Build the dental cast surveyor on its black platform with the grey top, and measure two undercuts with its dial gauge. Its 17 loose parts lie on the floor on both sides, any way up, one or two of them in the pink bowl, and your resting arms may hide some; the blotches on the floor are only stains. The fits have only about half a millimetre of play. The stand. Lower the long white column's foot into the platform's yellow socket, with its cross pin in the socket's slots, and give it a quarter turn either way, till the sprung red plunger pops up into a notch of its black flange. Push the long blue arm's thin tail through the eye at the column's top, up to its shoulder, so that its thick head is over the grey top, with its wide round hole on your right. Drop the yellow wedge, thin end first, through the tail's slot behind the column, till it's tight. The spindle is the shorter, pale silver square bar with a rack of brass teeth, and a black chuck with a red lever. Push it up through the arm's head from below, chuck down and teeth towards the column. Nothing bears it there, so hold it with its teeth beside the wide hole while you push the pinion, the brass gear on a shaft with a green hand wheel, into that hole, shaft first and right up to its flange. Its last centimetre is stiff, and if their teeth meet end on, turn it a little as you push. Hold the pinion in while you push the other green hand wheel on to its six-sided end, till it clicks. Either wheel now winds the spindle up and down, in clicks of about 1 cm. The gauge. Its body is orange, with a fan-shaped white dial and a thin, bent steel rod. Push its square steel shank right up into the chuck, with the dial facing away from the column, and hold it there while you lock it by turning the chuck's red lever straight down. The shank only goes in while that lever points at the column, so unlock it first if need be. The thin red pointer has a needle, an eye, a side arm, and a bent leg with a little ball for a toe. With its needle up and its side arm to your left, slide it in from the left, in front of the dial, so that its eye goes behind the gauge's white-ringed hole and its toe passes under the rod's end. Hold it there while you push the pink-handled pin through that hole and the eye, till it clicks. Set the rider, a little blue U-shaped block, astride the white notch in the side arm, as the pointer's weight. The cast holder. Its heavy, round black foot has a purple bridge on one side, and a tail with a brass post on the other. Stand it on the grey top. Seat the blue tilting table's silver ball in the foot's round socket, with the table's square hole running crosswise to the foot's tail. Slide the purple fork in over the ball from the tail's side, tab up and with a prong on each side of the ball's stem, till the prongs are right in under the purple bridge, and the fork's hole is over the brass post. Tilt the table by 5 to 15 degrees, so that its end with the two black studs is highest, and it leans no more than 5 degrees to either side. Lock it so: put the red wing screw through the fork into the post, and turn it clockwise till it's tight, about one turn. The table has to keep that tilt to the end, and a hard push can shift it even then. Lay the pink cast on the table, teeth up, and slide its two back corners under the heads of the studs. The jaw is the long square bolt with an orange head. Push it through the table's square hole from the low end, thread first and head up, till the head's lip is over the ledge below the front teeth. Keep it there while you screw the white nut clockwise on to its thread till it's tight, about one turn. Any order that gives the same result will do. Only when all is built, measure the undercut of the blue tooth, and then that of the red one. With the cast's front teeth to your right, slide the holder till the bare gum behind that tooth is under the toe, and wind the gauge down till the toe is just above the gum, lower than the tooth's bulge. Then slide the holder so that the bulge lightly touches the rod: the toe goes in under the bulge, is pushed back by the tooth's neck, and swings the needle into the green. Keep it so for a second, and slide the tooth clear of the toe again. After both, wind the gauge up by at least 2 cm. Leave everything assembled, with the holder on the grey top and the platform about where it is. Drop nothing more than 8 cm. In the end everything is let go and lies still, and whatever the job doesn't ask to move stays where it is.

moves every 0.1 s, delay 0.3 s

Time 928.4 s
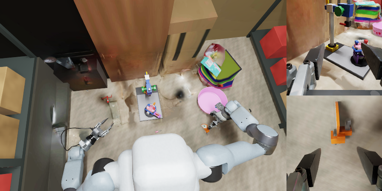C570 R629849307480593469580534550054e641714269 L438797310566512574575500434053e404736187

R502500500
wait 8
R498511496499500499495
R496519492499499499495
R493518491
R495515492
R497514494
R495514494
R495509495
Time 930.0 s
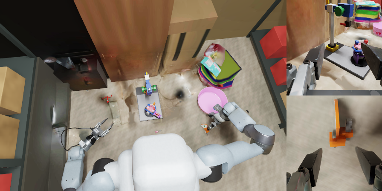C570 R629855305482593469580533550050e640717269 L438797310566512574575500434053e404736187

R496507496e498500507
R496508496e497499508
R498508497
R497507498
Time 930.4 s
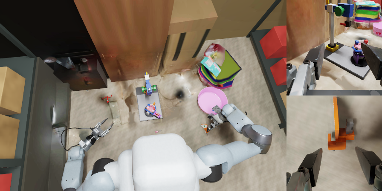C570 R628859303481593469580533550050e639719270 L438797310566512574575500434053e404736187

R496507498
R496507497
R496505497
R497502499
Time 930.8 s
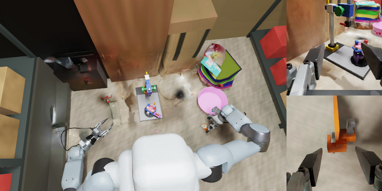C570 R628861303482593469580533550050e638720272 L438797310566512574575500434053e404736187

R497501499
R497501499
R497501499
R497501499
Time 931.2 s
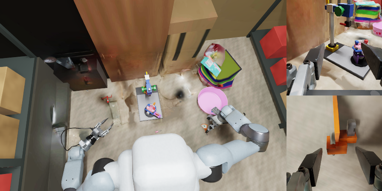C570 R628863302482593469580533550050e638720272 L438797310566512574575500434053e404736187

R497501499
R497501499
R497501499
R498501500
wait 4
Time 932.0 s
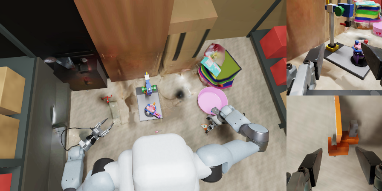C570 R627863302481593468580533550050e638721272 L438797310566512574575500434053e404736187

R500499500500500499465
R500499500500500499465
R499499500500500500475
R501499500500500500487
R502499500500500500487
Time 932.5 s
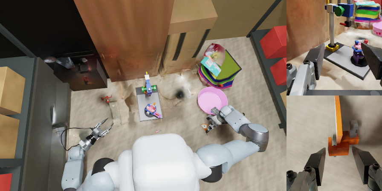C570 R627863302482593468580533550034e637721272 L438797310566512574575500434053e404736187

R502499500500500500487
R502500500
hold
hold
hold
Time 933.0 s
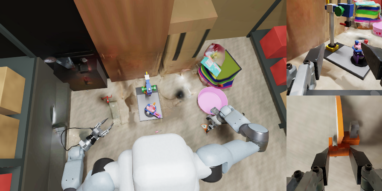C570 R626863302482593468580533550028e638720272 L438797310566512574575500434053e404736187

hold
R501485500
R501471500
R495458506501499501490
R486452510503498503490
R470455516506495507490
R461461519508493509490
R454465521508492511490
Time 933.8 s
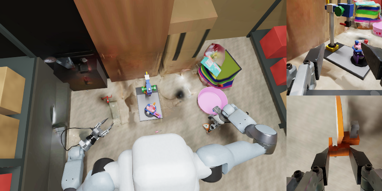C570 R626851301482593468580533551028e642712269 L438797310566512574575500434053e404736187

R456464521508492510490
R458466522509492510490
R456467523509491510490
R462473520508492509490
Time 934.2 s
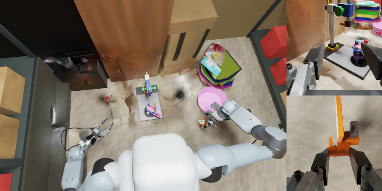C570 R612836308473593475570537561028e646703265 L438797310566512574575500434053e404736187

R466478518507494508490
R470481515506495507490
R468482516506494508490
R467484517507494508490
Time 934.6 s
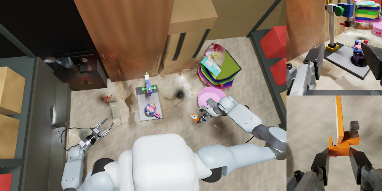C570 R596825316463591482557538573028e646700264 L438797310566512574575500434053e404736187

R467485518507494508490
R466487517507493508490
R465488518507493508490
R465489517507493508490
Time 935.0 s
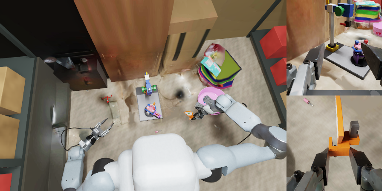C570 R584819321455588486547537580028e646700265 L438797310566512574575500434053e404736187

R465492518507494508490
R465494517507494508490
R466495518507493508490
R467497519507494508490
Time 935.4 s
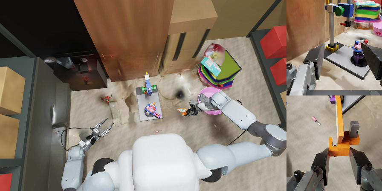C570 R571815328447584489535534588028e645704268 L438797310566512574575500434053e404736187

R467500519507494508490
R467502518507494508490
R467503518506494508490
R468505518506494508490
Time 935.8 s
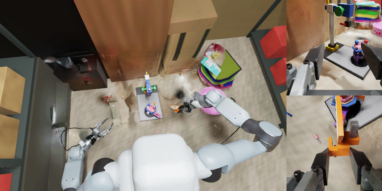C570 R557814334438578491522528593028e641710273 L438797310566512574575500434053e404736187

R468506518507494508490
R469508517506494507490
R469510517506495507490
R470512518506495507490
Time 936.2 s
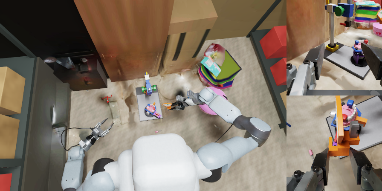C570 R543816340430571492510521597028e635719279 L438797310566512574575500434053e404736187

R471515516506495507490
R471516515506495507490
R472517515505495507490
R485511510502497503490
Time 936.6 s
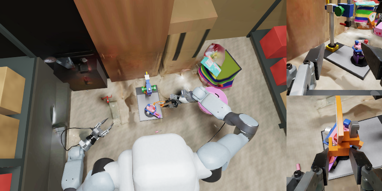C570 R530821346423564492500513599028e627727286 L438797310566512574575500434053e404736187

R486511511503497503490
R481512514505496505490
R476512512504496505490
R483510511503497504490
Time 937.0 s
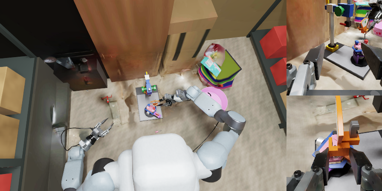C570 R520826351419558490492506599028e617735292 L438797310566512574575500434053e404736187

R493506508
R497504511
R497501515
R496499517502501501490
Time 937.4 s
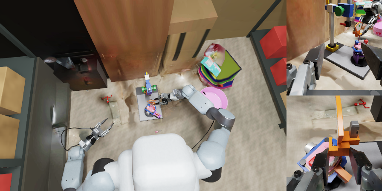C570 R512831354416553488486500599028e607740296 L438797310566512574575500434053e404736187

R497497515
R497498513
R497497514
R497497514501500501490
